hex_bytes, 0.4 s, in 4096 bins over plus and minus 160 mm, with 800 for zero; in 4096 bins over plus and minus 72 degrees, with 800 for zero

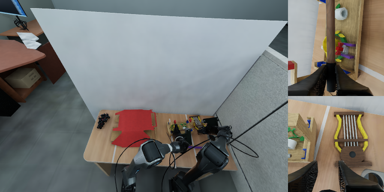R 474 810 436, -8 84 54, 99 0 15, 32. L 264 831 421, 9 66 74, 15 73 -67, 15. Camera 924, 2 72 69, 100 -3 0

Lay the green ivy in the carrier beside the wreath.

800800800800800800ADA83F83487C800800800FFF
